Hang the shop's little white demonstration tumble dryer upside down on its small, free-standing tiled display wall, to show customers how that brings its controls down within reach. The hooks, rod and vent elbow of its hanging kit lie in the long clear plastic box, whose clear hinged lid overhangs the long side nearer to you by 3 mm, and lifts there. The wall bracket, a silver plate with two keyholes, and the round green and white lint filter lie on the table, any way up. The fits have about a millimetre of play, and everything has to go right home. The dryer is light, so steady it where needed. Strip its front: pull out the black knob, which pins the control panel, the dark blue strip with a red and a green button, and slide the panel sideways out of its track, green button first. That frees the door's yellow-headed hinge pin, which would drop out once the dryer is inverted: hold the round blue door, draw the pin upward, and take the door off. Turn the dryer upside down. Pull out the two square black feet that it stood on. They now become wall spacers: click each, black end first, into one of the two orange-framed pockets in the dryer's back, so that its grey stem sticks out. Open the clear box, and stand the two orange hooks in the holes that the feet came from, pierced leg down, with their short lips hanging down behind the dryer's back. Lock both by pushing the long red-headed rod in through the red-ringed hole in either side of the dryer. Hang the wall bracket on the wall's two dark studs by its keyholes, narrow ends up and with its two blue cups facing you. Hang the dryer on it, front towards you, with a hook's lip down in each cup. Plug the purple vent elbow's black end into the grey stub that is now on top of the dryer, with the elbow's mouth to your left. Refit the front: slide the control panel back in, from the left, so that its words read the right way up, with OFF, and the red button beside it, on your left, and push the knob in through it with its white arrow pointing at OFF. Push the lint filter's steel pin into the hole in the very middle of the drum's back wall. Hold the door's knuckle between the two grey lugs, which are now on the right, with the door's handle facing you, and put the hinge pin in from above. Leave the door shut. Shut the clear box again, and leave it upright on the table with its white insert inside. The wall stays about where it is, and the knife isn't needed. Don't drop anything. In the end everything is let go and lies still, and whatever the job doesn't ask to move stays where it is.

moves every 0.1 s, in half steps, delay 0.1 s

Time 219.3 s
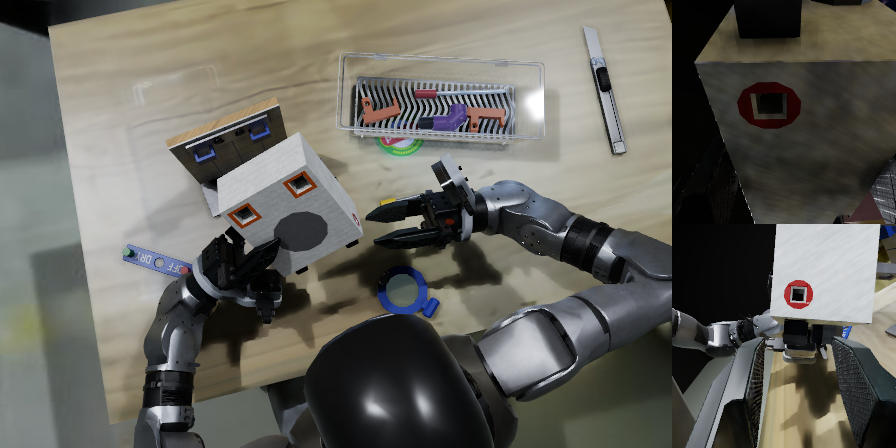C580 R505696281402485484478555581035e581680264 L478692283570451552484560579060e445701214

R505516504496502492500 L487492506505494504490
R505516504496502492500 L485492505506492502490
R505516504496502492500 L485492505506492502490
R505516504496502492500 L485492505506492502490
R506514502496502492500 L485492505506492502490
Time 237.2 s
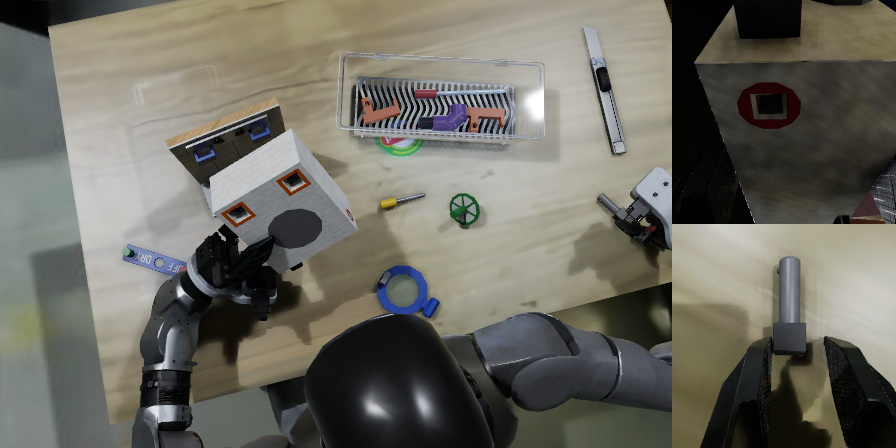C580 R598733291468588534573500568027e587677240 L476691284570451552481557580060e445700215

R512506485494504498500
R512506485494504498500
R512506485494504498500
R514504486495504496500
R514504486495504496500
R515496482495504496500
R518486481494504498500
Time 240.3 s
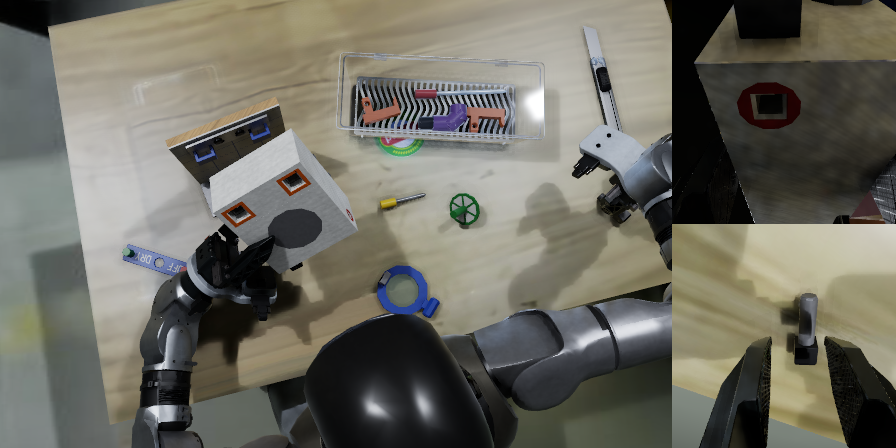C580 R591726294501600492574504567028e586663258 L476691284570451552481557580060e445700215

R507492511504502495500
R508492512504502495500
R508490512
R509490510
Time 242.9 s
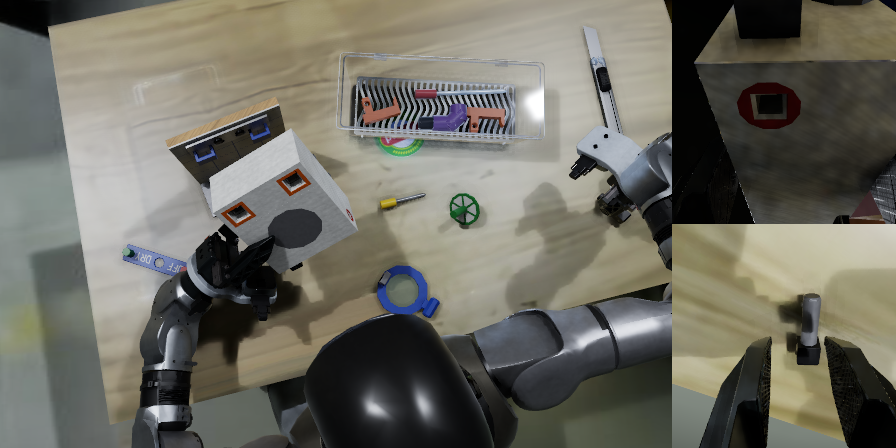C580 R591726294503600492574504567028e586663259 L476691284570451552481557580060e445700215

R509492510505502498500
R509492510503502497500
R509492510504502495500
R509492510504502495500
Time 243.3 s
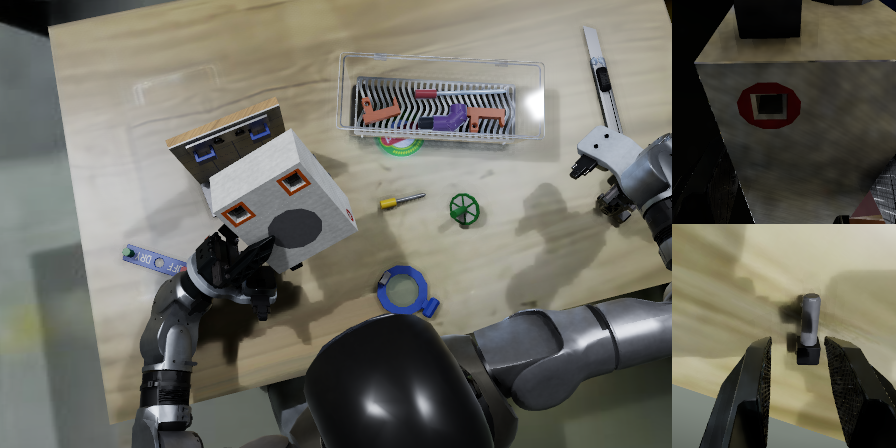C580 R591726294502600492574504567028e586663259 L476691284570451552481557580060e445700215

R510492512506502496500
R508492512505502498500
R508492512
R509492510
R509492510506502496500
R509492510506502496500
R508490512503502497500
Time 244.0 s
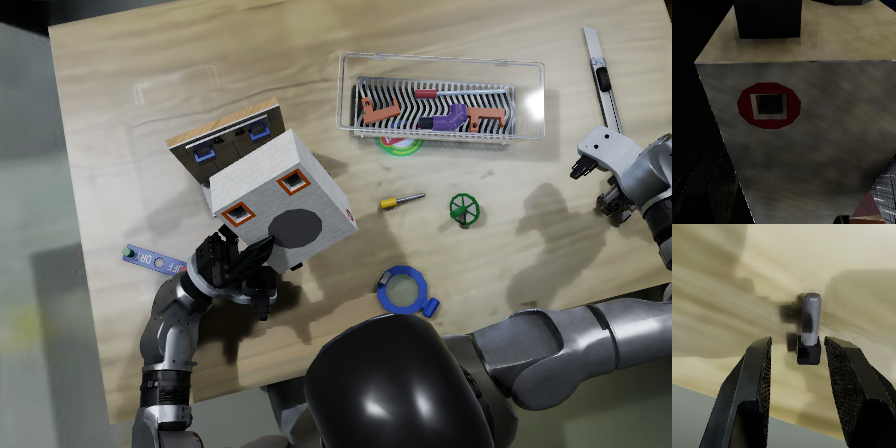C580 R591726294502600492574504567028e586663259 L476691284570451552481557580060e445700215

R508490512
R511492511
R509492510506502496500
R509492510506502496500
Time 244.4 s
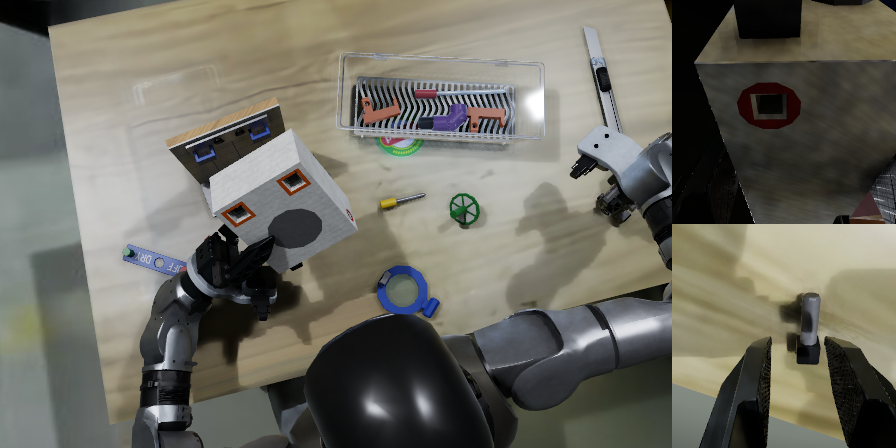C580 R591726294502600491574504567028e586663259 L476691284570451552481557580060e445700215

R508490512506502496500
R508492512
R511492511
R508492512
R509492510
R509492510
R509492510
R509492510
R512488513506502496500
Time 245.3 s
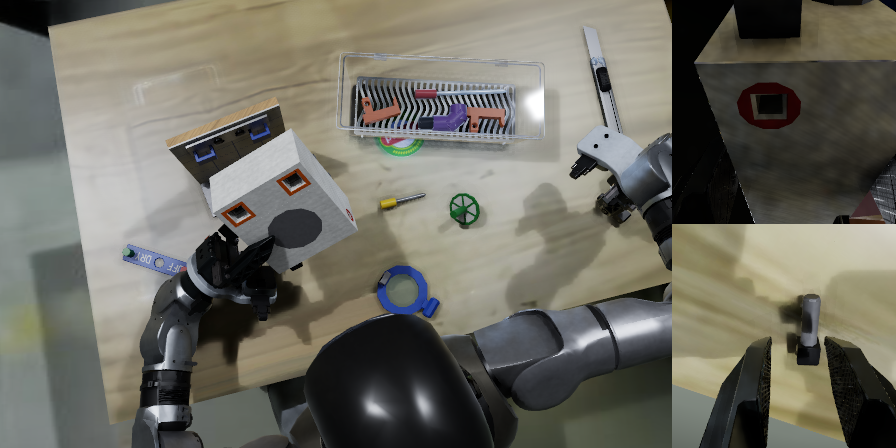C580 R591726294502600492574504567028e586663259 L476691284570451552481557580060e445700215

R516486515507502494500
R513488511504502495500
R511490511504500495500
R507496505501500496500
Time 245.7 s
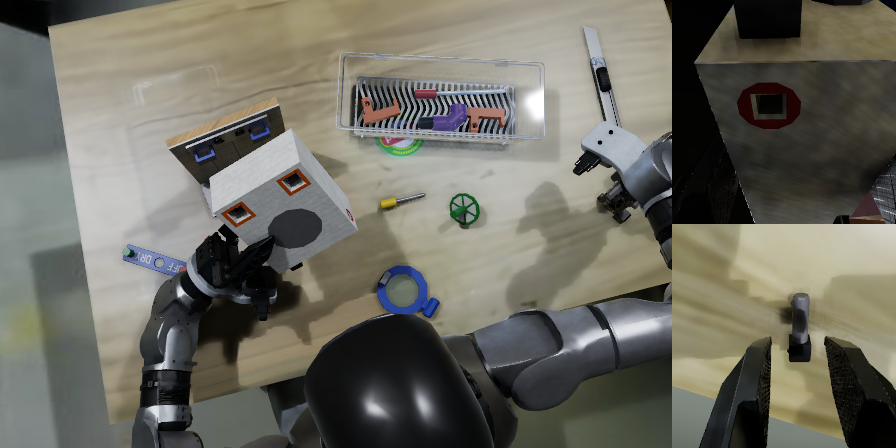C580 R592724295503600494575502566028e586662259 L476691284570451552481557580060e445700215

R502500501501500498500
R500502500498500499500
hold
hold
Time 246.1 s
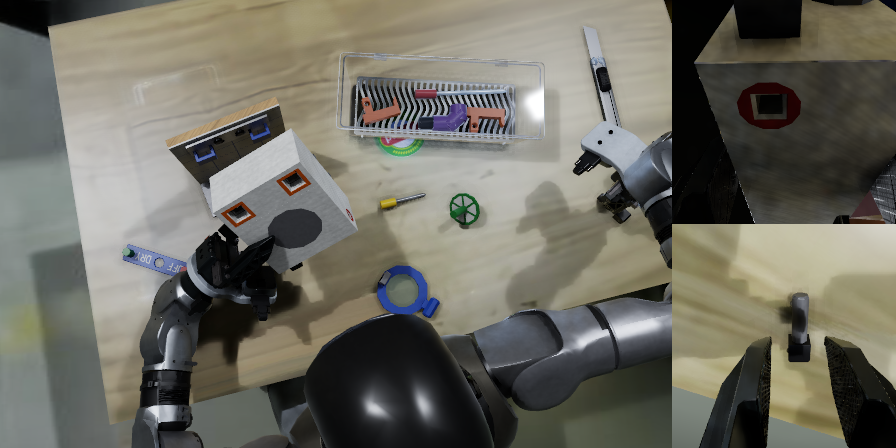C580 R592725295503600493575502566028e586662259 L476691284570451552481557580060e445700215

hold
R503498503
hold
hold
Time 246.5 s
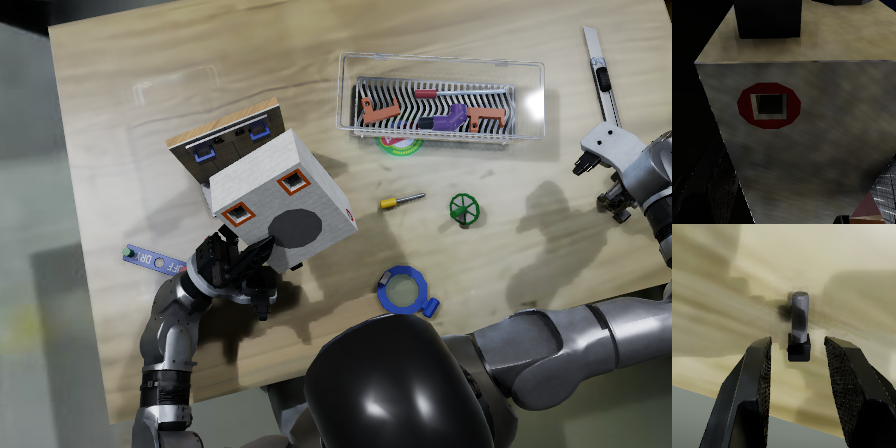C580 R592725295504600493575502566028e585663259 L476691284570451552481557580060e445700215

hold
R500514504503498499500
R500526504
R502532501
R504528495
R504524495
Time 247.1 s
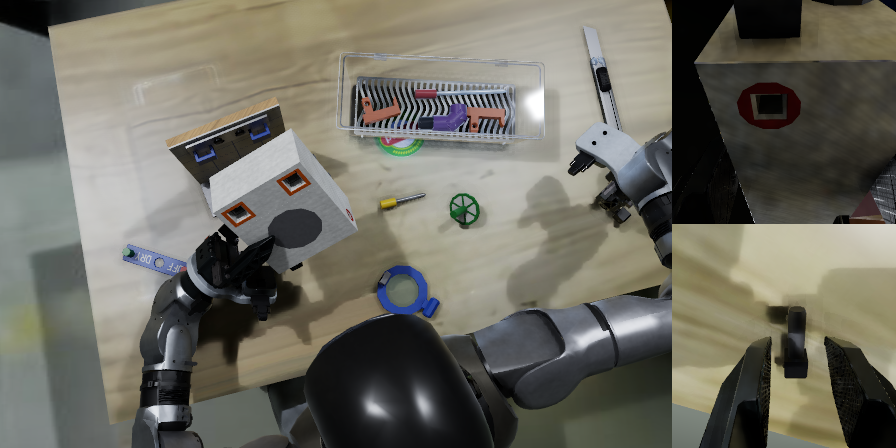C580 R592728296504600495574500567028e585665260 L476691284570451552481557580060e445700215

R504520495
R502518494
R502516494
R503514499
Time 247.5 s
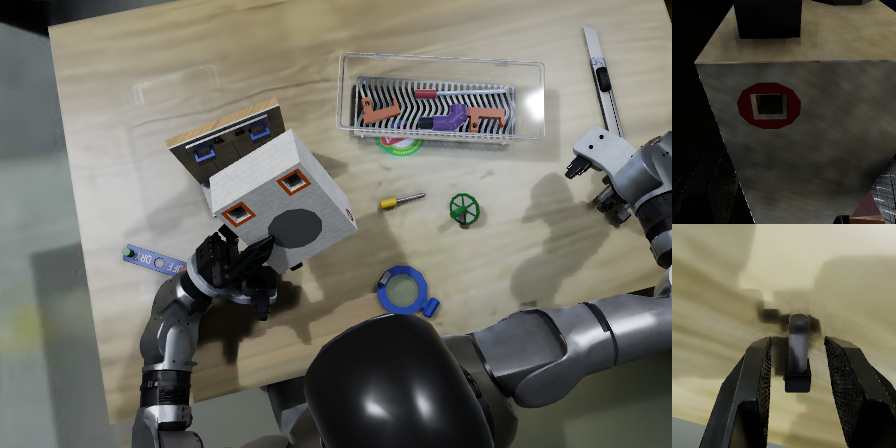C580 R592731296504600494574501567028e585666260 L476691284570451552481557580060e445700215

R503514499
R503512497
R503508497
R503506497
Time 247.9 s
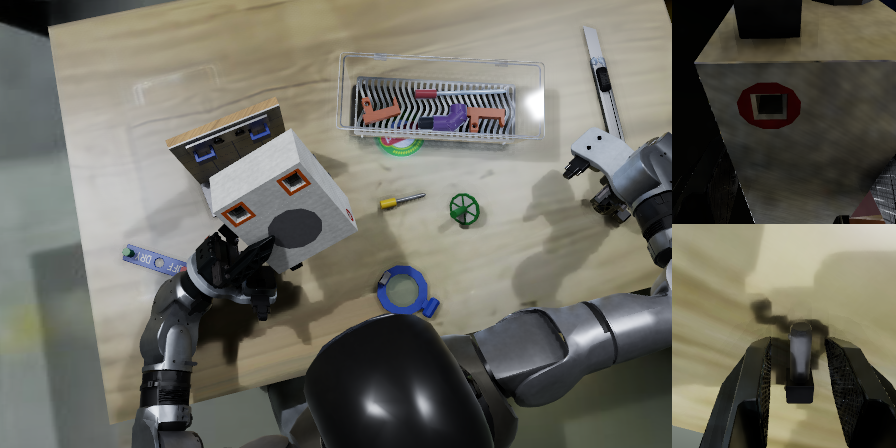C580 R591733296503600494575502566028e585667261 L476691284570451552481557580060e445700215

R503506497
R503506497
R503506497
R503506497
R503506497
R503506497
R503506497
R503506497
R503506497
R503506497
R503506497
R503506497501498498472
R503506497501498498472
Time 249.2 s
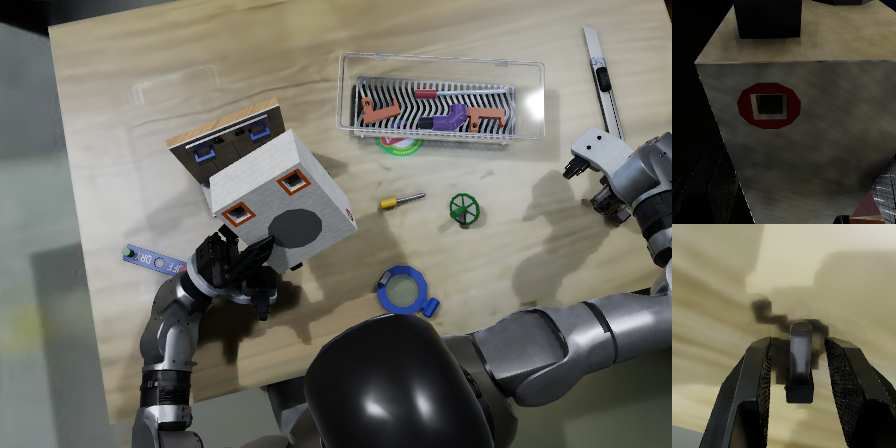C580 R592733296503600494575501566022e585667261 L476691284570451552481557580060e445700215

R502506494500498500485
R505506498501498498490
R505506498501498498491
R506506496501500498491
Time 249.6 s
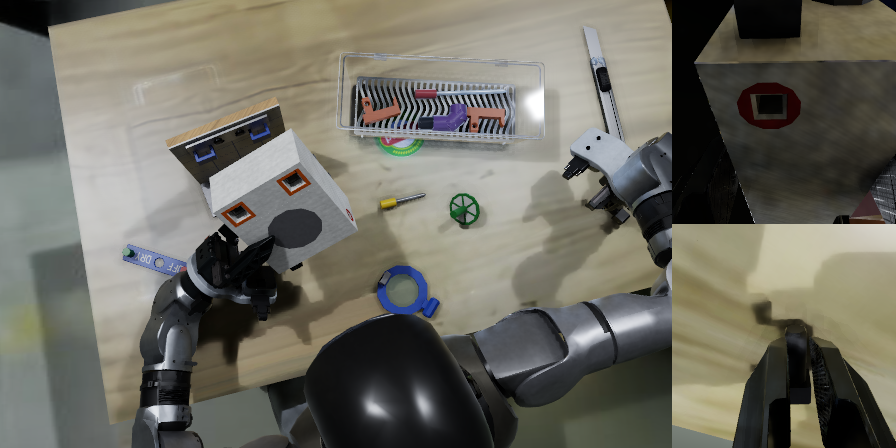C580 R591733296503600494574502567011e585667260 L476691284570451552481557580060e445700215

R505506498
R505506498
R505506498
R505506498
R505506498
R505506498
R506506496
R505506498
R505506498
R506506496
R505506498
R505506498
R505506498
R491472495501500503491
R477438493501502509491
R442430495503502520491
R415444511510500531491
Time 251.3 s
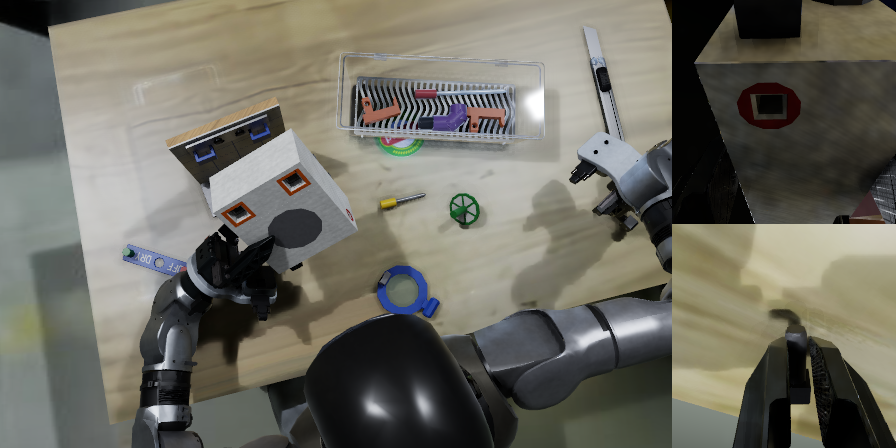C580 R591728293502600492575504566010e586664258 L476691284570451552481557580060e445700215

R409460502509502533491
R413464493507500533491
R415464487505496532491
R420464485505494532491
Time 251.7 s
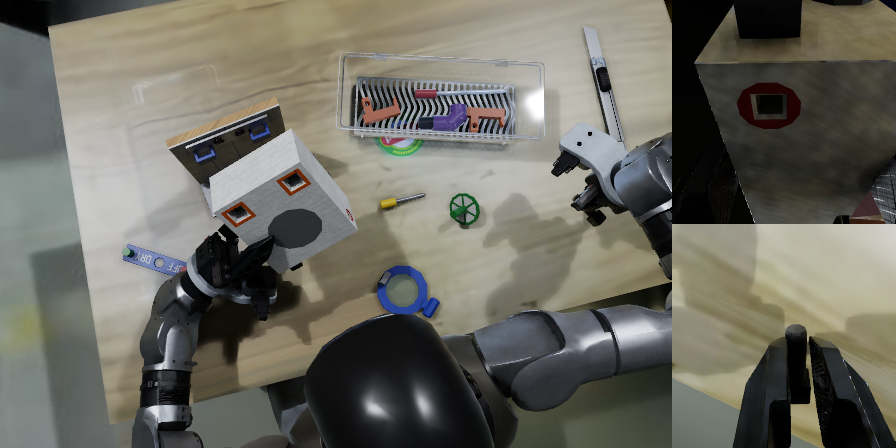C580 R576721293483599497574515566010e587664255 L476691284570451552481557580060e445700215

R421462483507492533491
R422462481507488533491
R430466482508488529491
R430462482510484529491
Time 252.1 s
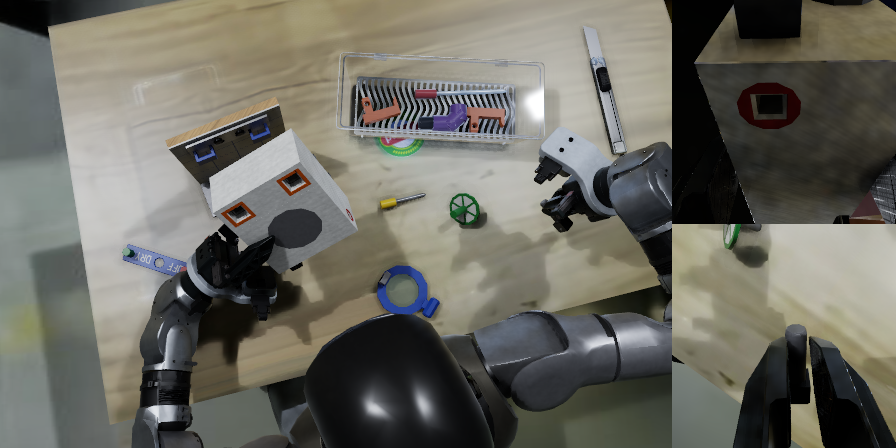C580 R563715291465594499567525570010e588666252 L476691284570451552481557580060e445700215

R427460479510484531491
R438466483510484525491
R439466479509482527491
R436462476510478529491
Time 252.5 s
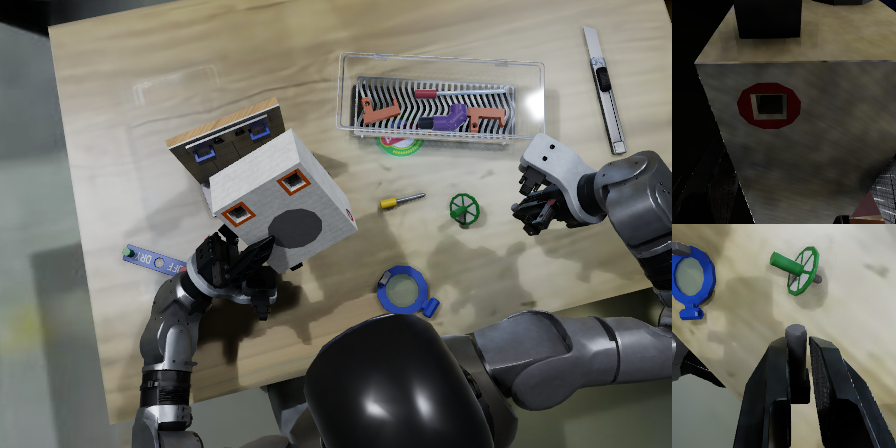C580 R552709288450587501556531577010e588669250 L476691284570451552481557580060e445700215

R450470479509482522491
R450468479511480523491
R445464477513478528491
R433456473517472534491
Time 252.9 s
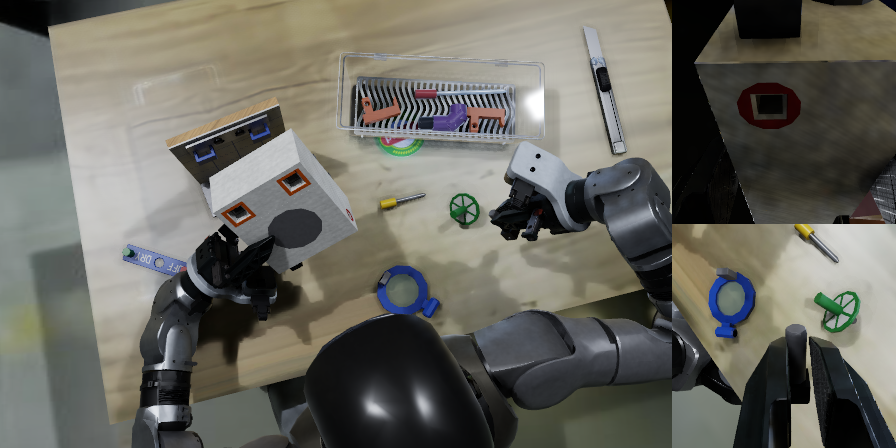C580 R543703285438578501542533585010e588672249 L476691284570451552481557580060e445700215

R434456471517470534491e497516497
R438458471518468532491e498512499
R440456473518468532491
R441458476520470533491
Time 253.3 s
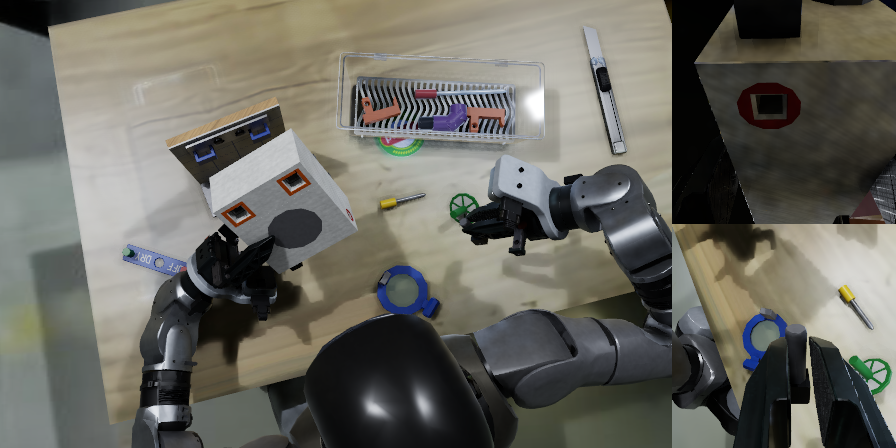C580 R532696281424565497521529593010e587676249 L476691284570451552481557580060e445700215

R443460475520470533491
R446462473518468532491
R448462474519468530491
R450462475519468530491
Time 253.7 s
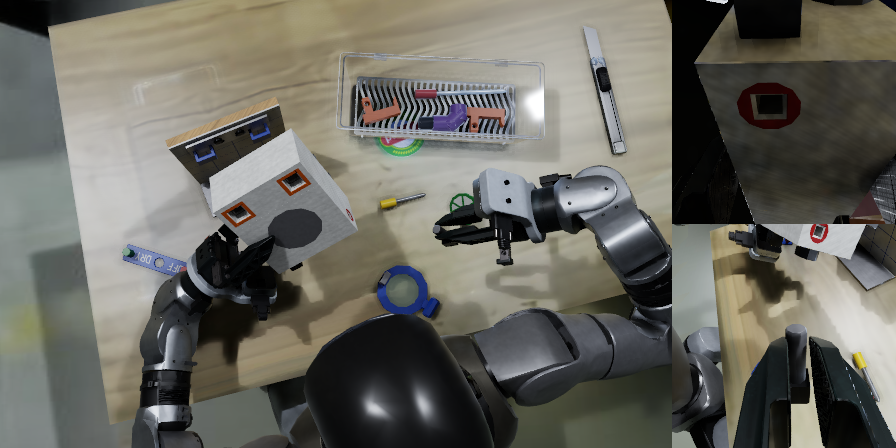C580 R522688278414550490499517598010e585680252 L476691284570451552481557580060e445700215

R450464475521470529491
R451464477521470529491
R453464478524470528491e489506528
R454464481524470528491e488502532
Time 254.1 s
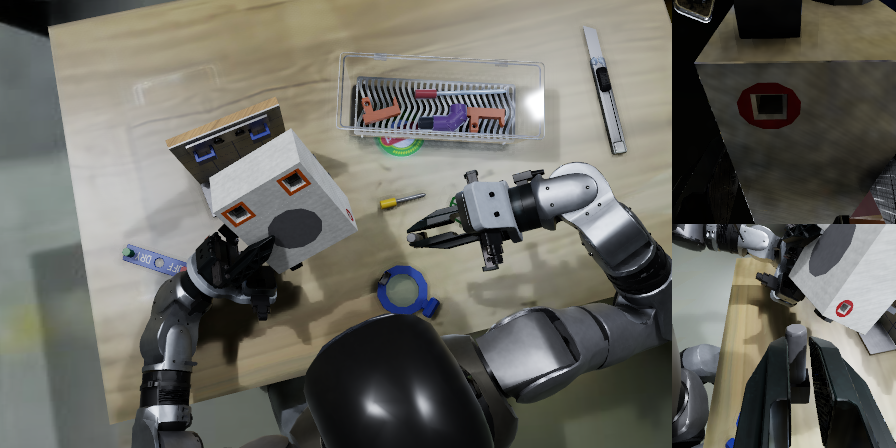C580 R514681276409537481480501598010e583684257 L476691284570451552481557580060e445700215

R453464482526470527491
R454464487526470527491
R455470489528474523491
R455472494530476522491
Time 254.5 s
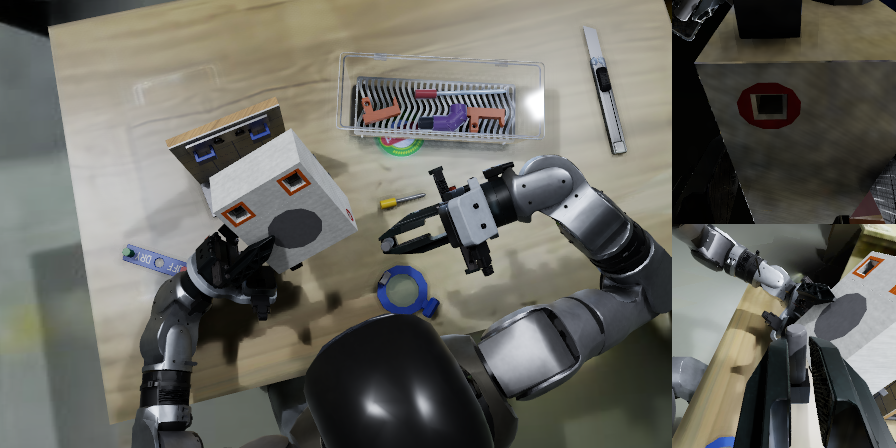C580 R506674273408526469464480591010e579684265 L476691284570451552481557580060e445700215

R457474495531476520491
R458474499534478517491
R457478501535478515491
R458480504537480514491
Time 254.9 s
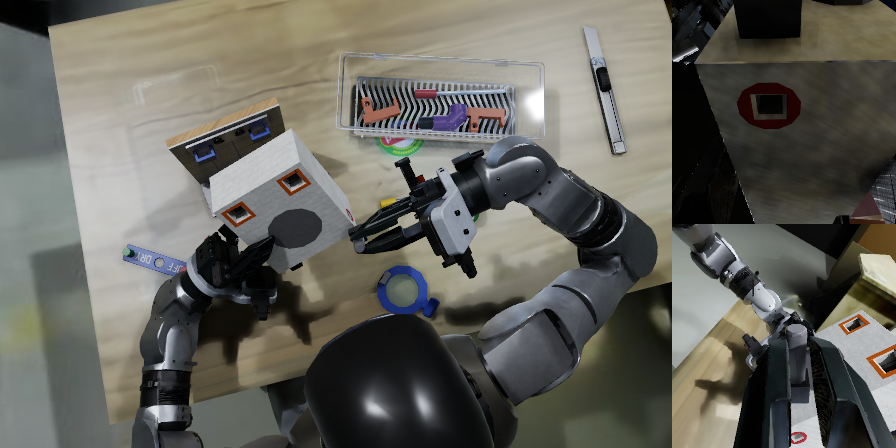C580 R498668272410522462456456578010e573684274 L476691284570451552481557580060e445700215

R457482505538480512491
R459482508540482508491
R458484510540484507491
R468494511530490505491
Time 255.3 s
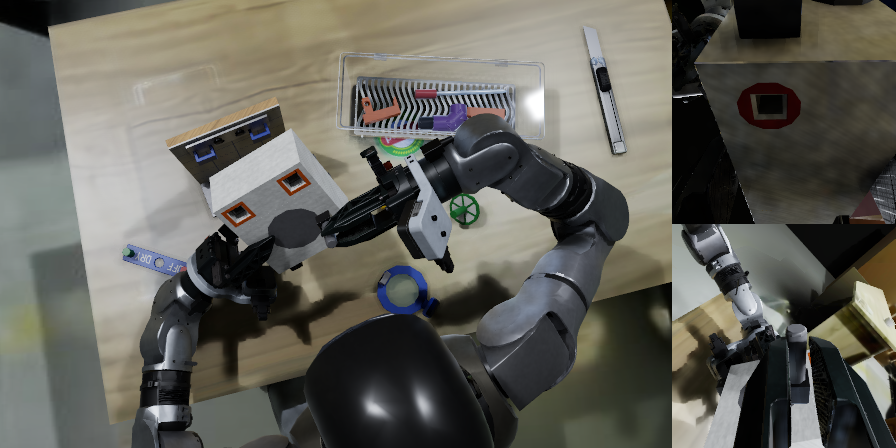C580 R491664273413525457452435559010e565681282 L476691284570451552481557580060e445700215

R478502513518494503491
R487504512513496500491
R488500508510496502491
R489500507510496502491
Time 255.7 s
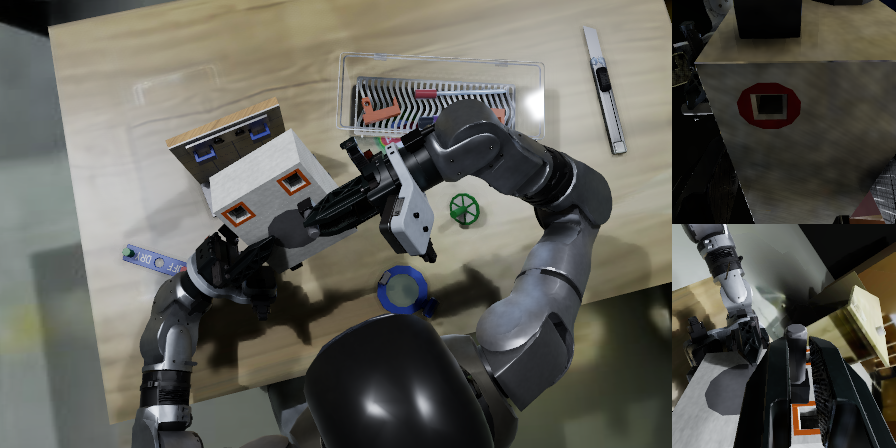C580 R487664276414529457451428550010e561680286 L476691284570451552481557580060e445700215

R489500507510496502491
R489498507512494502491
R492498504507496503491
R496498499506496502491
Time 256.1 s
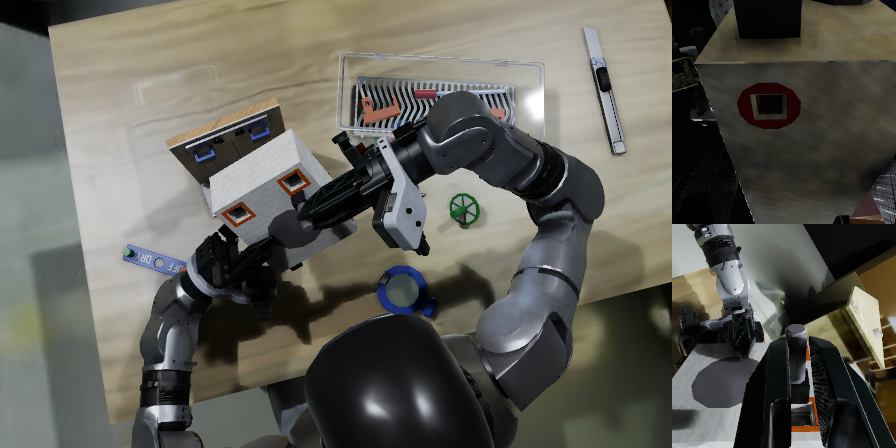C580 R486664278415531457451426545010e559680287 L476691284570451552481557580060e445700215

R500498496
R498496495
R498496495
R497496497
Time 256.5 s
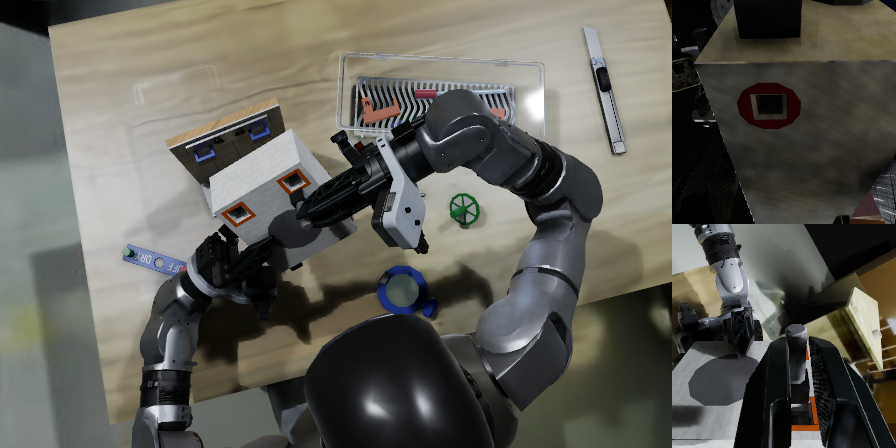C580 R485664278415531457450425544010e558680287 L476691284570451552481557580060e445700215

R497496497
R499496497
R500496496
R498494495
R498494495
R498494495
R498496495
R498496495
R498496495
R498496495
R498496495
R500496496
R500496496
R499496497
R499496497
R497498501
R496500505501500503491
R495502507
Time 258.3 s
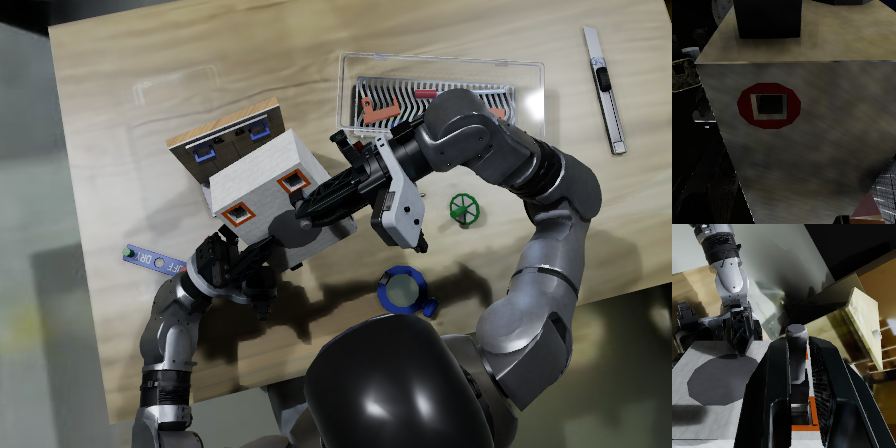C580 R485664278415531457451425544010e558680287 L476691284570451552481557580060e445700215

R495504509
R495506509
R497506507
hold
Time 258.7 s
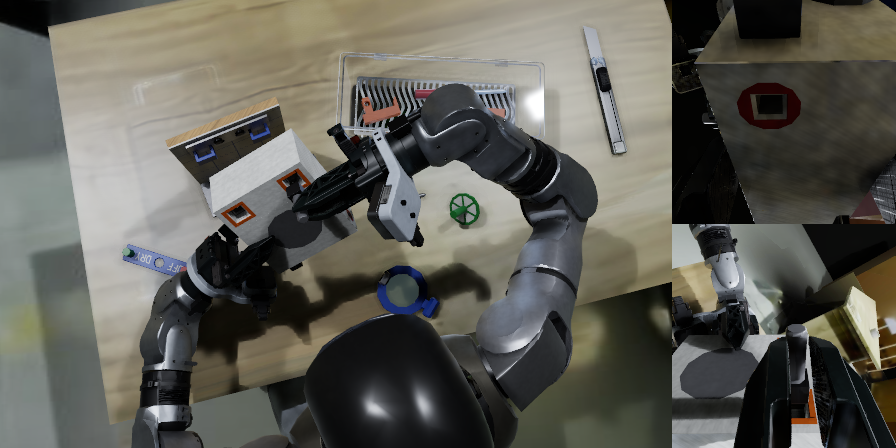C580 R484665280415530458451425544010e557681287 L476691284570451552481557580060e445700215

hold
hold
R500498496
hold
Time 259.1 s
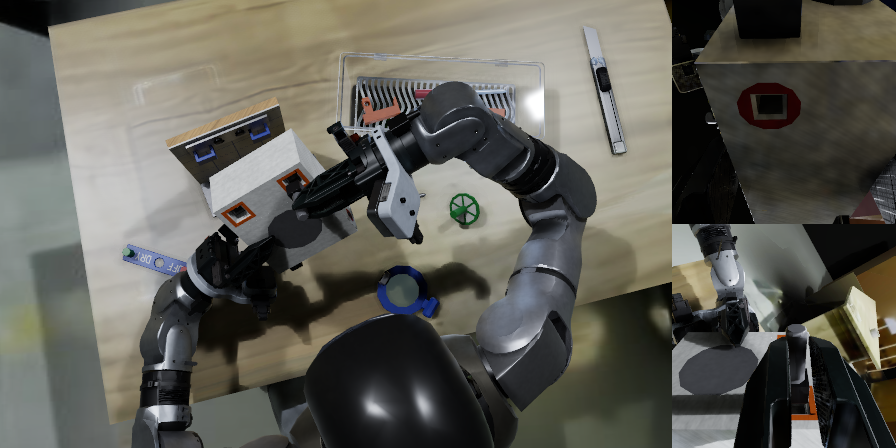C580 R484665281415530458451425544010e557681287 L476691284570451552481557580060e445700215

hold
R497500501501502503491
R499502504
R498504506
R499502504
R499502504
R499502504
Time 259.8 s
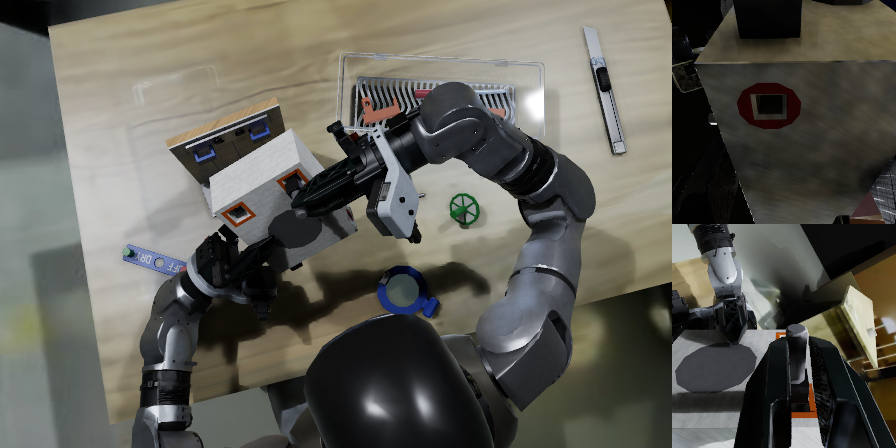C580 R484666281414530458453424544010e557682287 L476691284570451552481557580060e445700215

R499502504
R499502504
R498504506
R497506507
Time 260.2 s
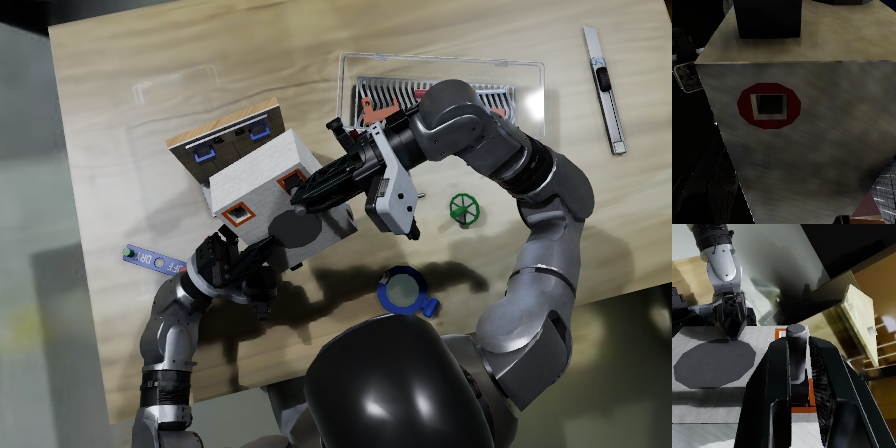C580 R484666282414530459453424545010e556682287 L476691284570451552481557580060e445700215

R496508511
R498508512
R498508510
R498508512
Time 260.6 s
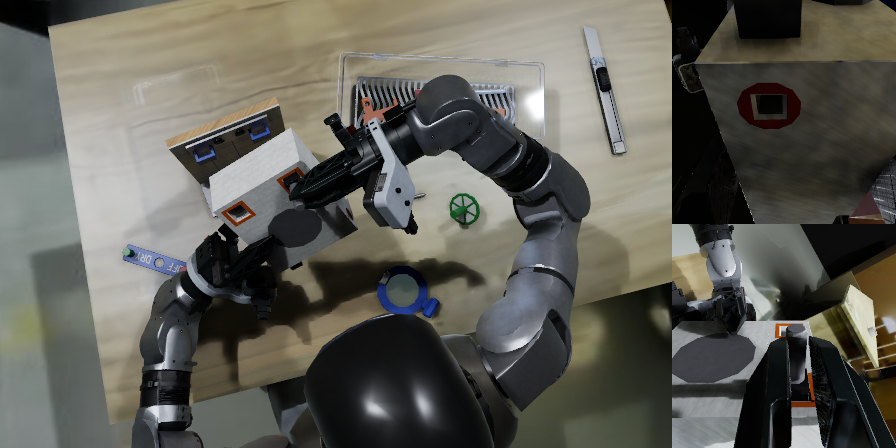C580 R483668284414529458452424544010e556683287 L476691284569451553480558579060e445700215

R496506511
R496506511
R498504506e504492501
Re506492502
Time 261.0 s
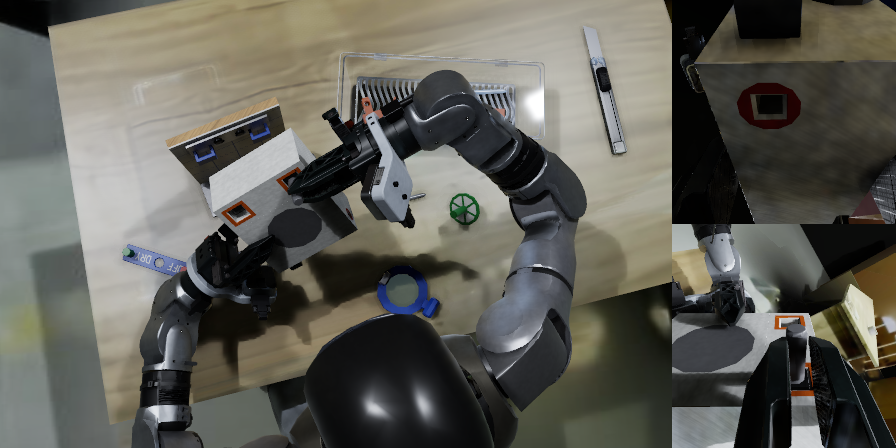C580 R483669285414529458453424544010e555683287 L476691284569451553480558579060e445700215

hold
L503498497
L503498497
L503498497
L503498497
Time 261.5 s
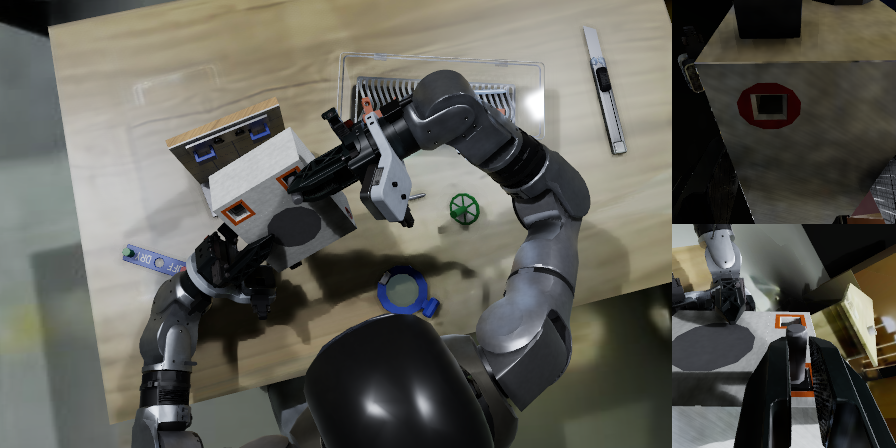C580 R483669286414530458453423543010e556682287 L476691284569452554480558579060e445700215

L503498497
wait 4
R500500500500500500514
R500500500500500500512
R500500500500500500509
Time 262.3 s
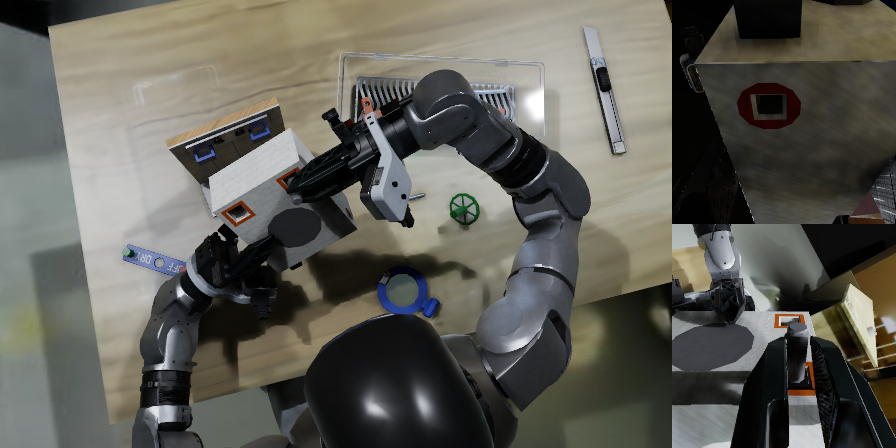C580 R483669286414529458453424544016e556682287 L476691284569451552481557580060e445700214

L498504506
L498504506
L499504504
L497504503
L497504503
L499504504
L499504504
L497504503
L497504503
L497504503
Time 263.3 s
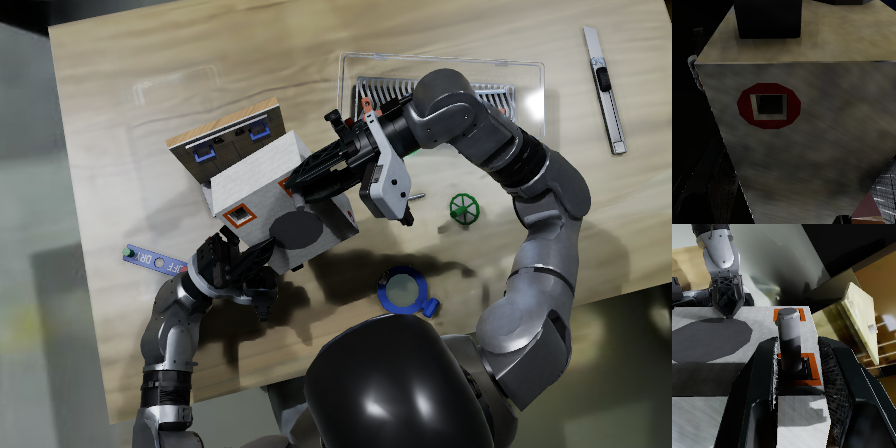C580 R483669286414530459452424544020e556682287 L476690283570450551482557580060e445701214

L497504503
L497504503
L499504504
L499504504
L497504503
L497504503
R509496505 L502502505496498500490
R518492509 L506502507494496498490
R527488514 L510500508493496497490
R529484515 L510498508493496495490
R530480511496502500514 L508498507495498496490
